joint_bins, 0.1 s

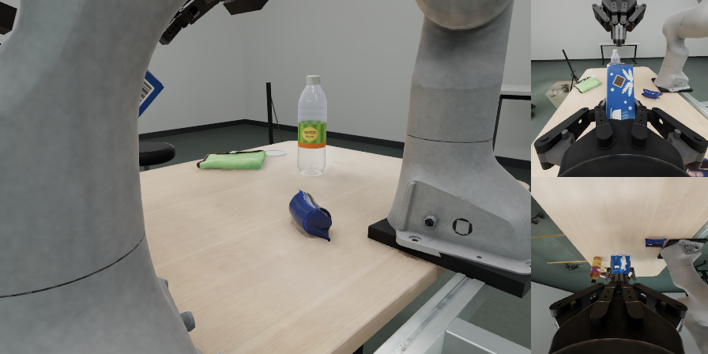R joints 21 -32 -1 -159 58 129 29, 335 -4 303, 3 71 -70, -100 3 0, 1. L joints -12 -4 24 -157 -68 105 108, 337 105 197, -2 -93 -37, -100 2 0, 47. Camera -239 281 256, 74 -61 -29, -64 -77 -1

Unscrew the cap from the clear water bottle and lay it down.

128 128 128 128 128 128 128 124 128 128 128 129 130 128 127 142
